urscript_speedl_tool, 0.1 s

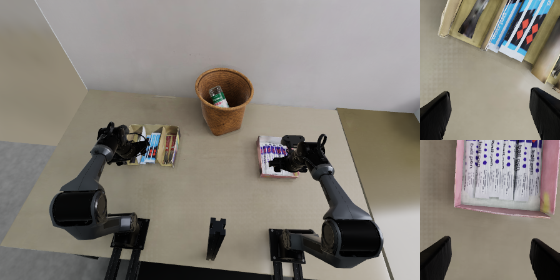R 314 762 384, 0 97 23, 100 0 0, 70. L -287 780 434, 0 97 22, 87 -11 47, 69. Camera 926, 2 83 56, 100 -3 0

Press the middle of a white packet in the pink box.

halt
